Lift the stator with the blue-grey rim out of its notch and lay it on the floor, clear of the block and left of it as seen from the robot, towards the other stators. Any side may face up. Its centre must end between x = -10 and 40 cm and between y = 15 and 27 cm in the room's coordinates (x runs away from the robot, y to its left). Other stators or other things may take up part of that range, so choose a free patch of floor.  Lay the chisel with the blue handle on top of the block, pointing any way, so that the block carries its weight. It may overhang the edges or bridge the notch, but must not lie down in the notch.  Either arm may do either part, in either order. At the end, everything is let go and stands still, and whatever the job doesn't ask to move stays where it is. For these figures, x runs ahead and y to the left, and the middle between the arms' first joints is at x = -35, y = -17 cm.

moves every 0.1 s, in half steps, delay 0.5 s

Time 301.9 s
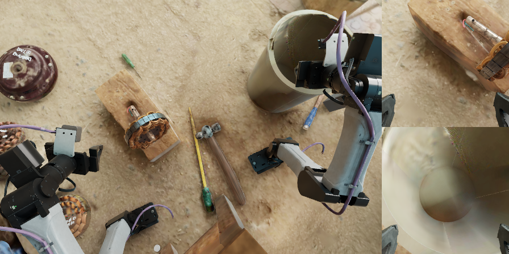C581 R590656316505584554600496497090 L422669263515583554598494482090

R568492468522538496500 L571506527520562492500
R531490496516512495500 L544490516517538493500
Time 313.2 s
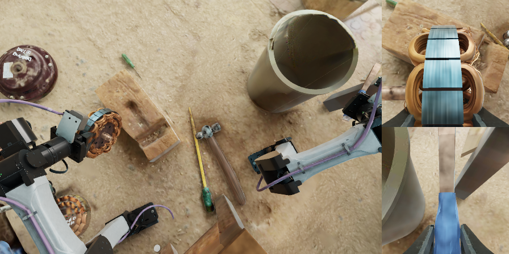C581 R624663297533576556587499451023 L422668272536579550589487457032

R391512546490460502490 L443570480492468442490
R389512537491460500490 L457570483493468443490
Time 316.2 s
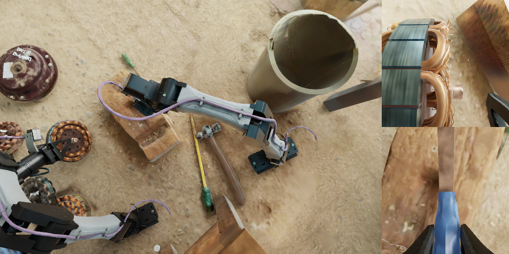C581 R455696302455588516552511585023 L380710268539567562583445507076

R499544502 L496502503
R497532501502500496521 L495500504
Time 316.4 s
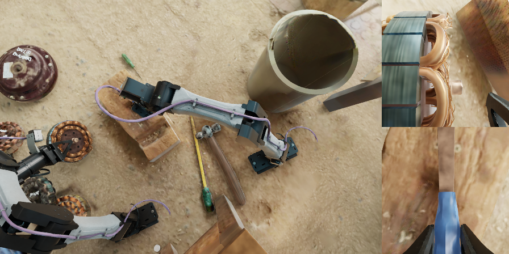C581 R452701302456589515551510585023 L381710267540569561583444508076

R499530502500500496521 L493498505
R503532499501500494519 L493496505
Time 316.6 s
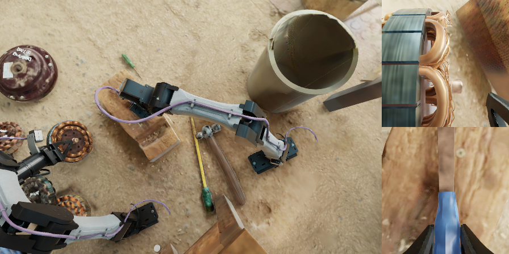C581 R451703302455588516551511585023 L381711267541569560582444508076

R507534499499500493500 L493496505
R507534499500500491500 L493496505
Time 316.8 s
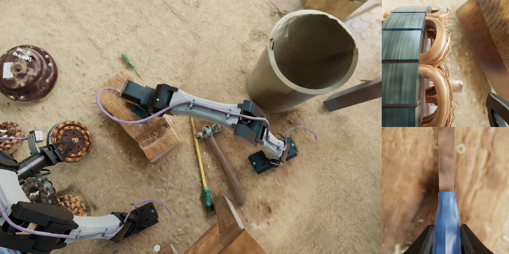C581 R451706302455588516551511585023 L382711266541569560582443509076

R510532498500500491500 L493496505
R507524499499500493500 L493496505
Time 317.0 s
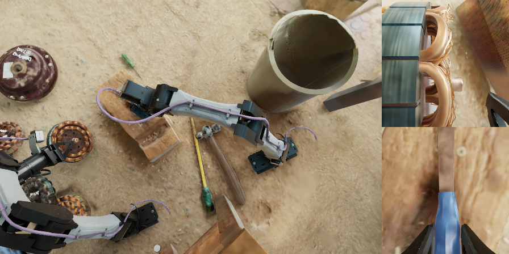C581 R450705302454587516551511585033 L382711266542569559581443509076

R505512498 L493496505
L493496505
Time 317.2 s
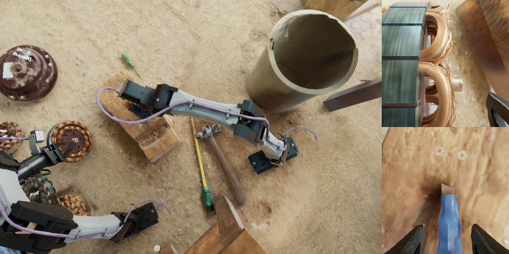C581 R449705302453587516551511585043 L382711266542569559581443509076

L494498504
L495498502
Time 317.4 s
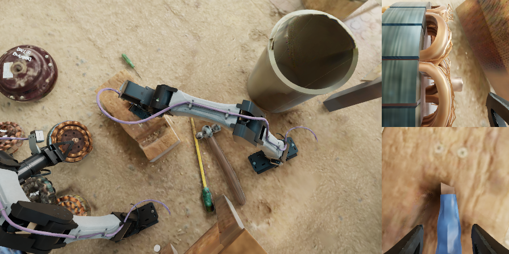C581 R450707302454587516551511585043 L382711266542569559581443509076

L496500500
hold
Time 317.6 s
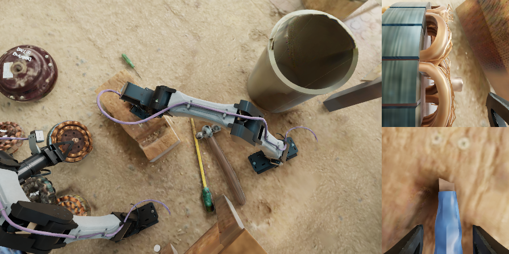C581 R450710302456588515551511585043 L382711266542569559581443509076

hold
hold
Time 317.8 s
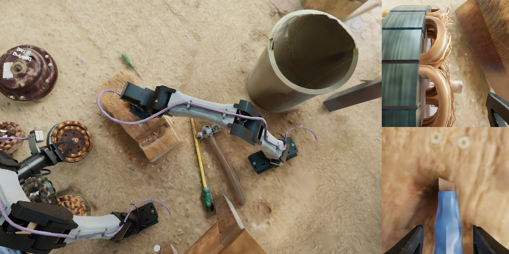C581 R450710302456588515551511585043 L382711267542568560581443508076

hold
hold
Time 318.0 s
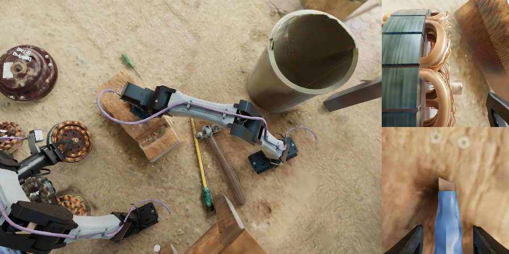C581 R450710302456588515551511585043 L382711267542568561582443508076

hold
hold
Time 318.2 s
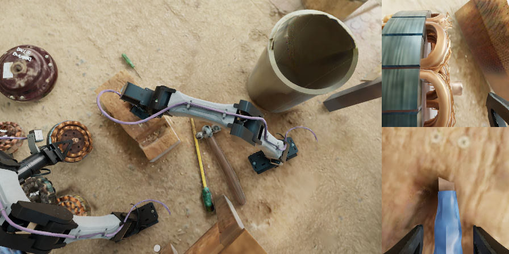C581 R450710302456588515551511585043 L381711267542568561582443508076

hold
R504476500 L488496494497500501513
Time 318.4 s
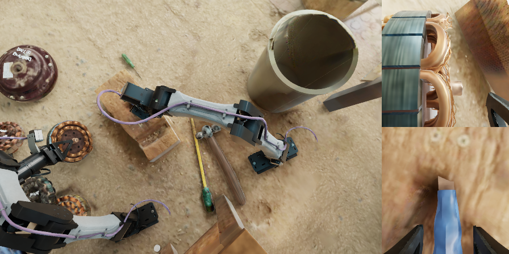C581 R450710302456589515551511585043 L381711267541568561582443508076

R508458497 L476492490497500501513
R516434495501500503512 L465478484497500501508
R522412493501500503512 L462470474
R533402488502500505524 L462456465
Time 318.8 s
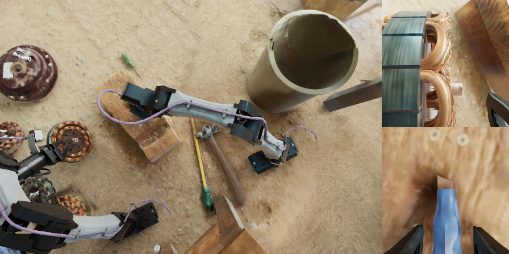C581 R451710302456589515551510585043 L381711267541568561582443508076

R539390486504500506518 L464446461496502495500
R547386483503500508527 L463432454495502493500
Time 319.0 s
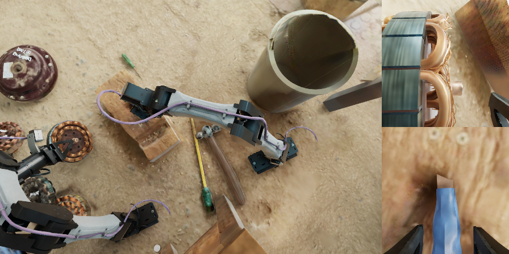C581 R451710302457589515551510585043 L381710268541568561582444507084

R549392483502500505519 L461422449494502490500
R536422487502500505510 L484446456493502487500
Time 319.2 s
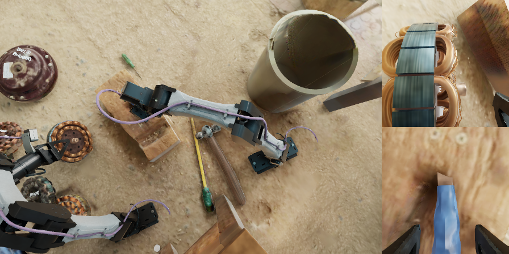C581 R452708301458590515551510585051 L377708267540568562583445507088

R522446491 L509474469491504487500
R512464495 L529502479490504484500
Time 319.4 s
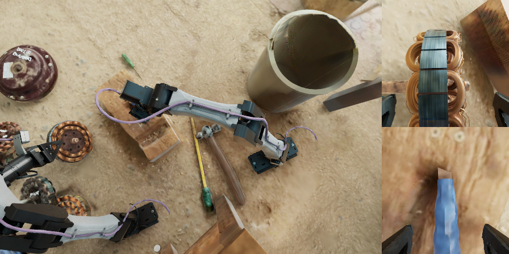C581 R454704301459590515551510585067 L372704266538568562584446507088

R509470496 L522508487493504487500
R506470496 L515508492496502491500
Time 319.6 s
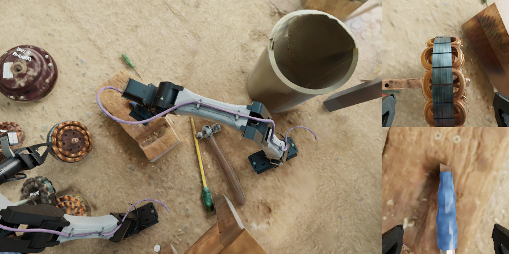C581 R457697300458590515551510585084 L367698263537568563585448507088

R506470496502500505500 L512508495495502493500
R504472497502500505500 L509508496496500494500
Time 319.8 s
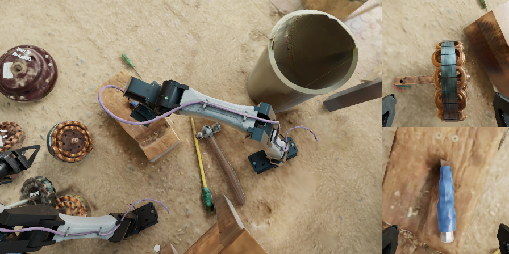C581 R459693299458589515551510585089 L363692261536569563586449507088

R504476497 L506506496496500494500
R501486498 L506504496
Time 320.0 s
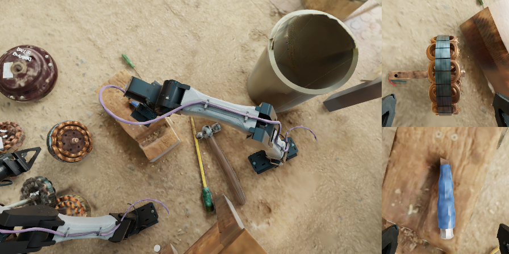C581 R460692299458590515551510585089 L364692259538568562584446507088

L505502498
L505500498
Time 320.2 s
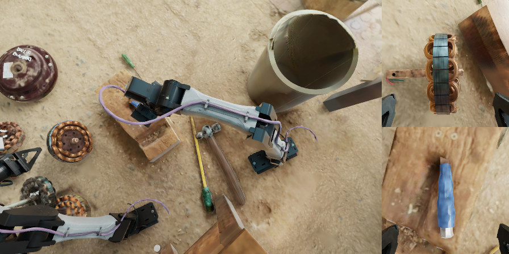C581 R460692299458590515551510585089 L365692259539568562584446507088

L506498496
L506498496
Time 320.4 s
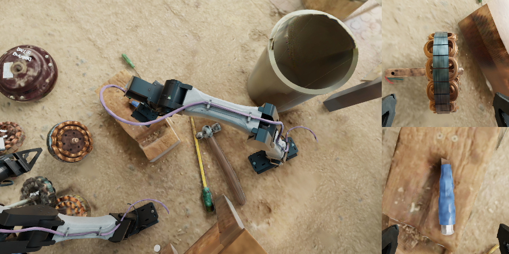C581 R460690298457589515551510585089 L365693259540569561583445507088

L505496498
L505496498
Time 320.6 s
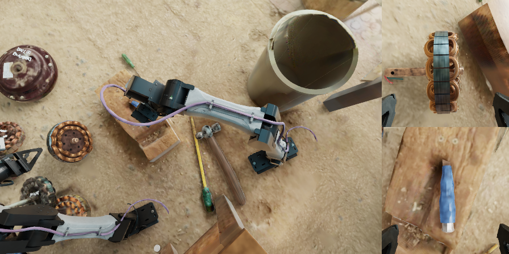C581 R461688298456589516551510585089 L365693259540568561583445507088

L506498496
L506496496
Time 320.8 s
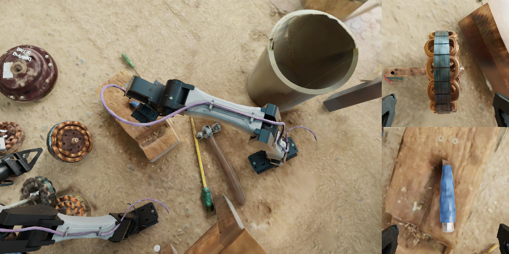C581 R461688298456589516551510585089 L365693259540568561583445507088

L505498498
L507498499
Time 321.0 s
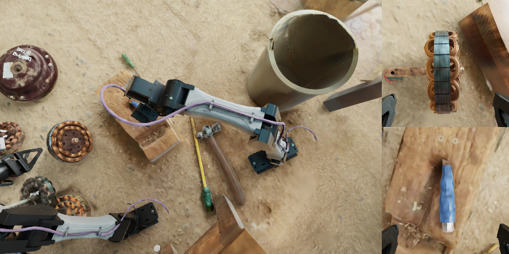C581 R461688298456589516551510585089 L365693259540568561583445507088

R499504502 L507496499
R499504502 L506498496
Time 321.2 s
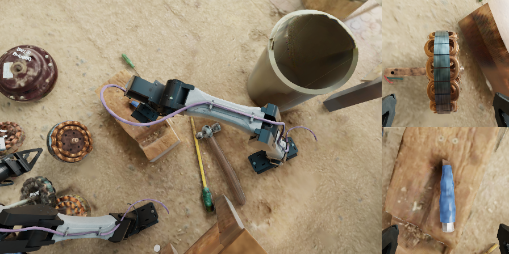C581 R461688298456589516551510585089 L365693259540568561583445507088

R499504502 L506498496
R500504500 L506498496
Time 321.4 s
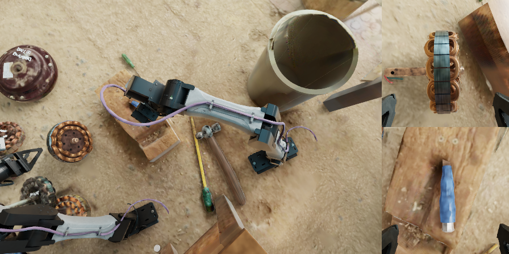C581 R461688298456588516551510585089 L365693259540568561583445507088

R500506500 L507498499
R500506500 L507498499
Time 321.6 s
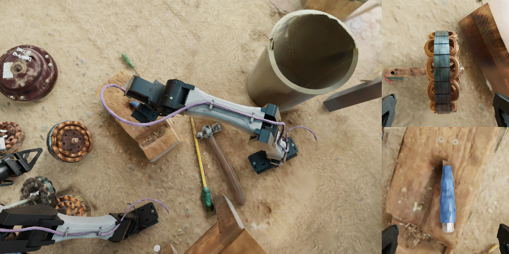C581 R460688298456588516551510585089 L365693259540568561583445507088

R500506500 L506498496
R500506500 L506498496
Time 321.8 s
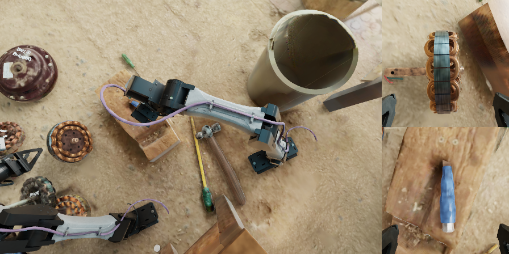C581 R460688298456588516551510585089 L365693259540568561583445507088

R500506500 L506498496
R500506500 L507498499
R500506500 L507498499
R500506500 L506498496
done
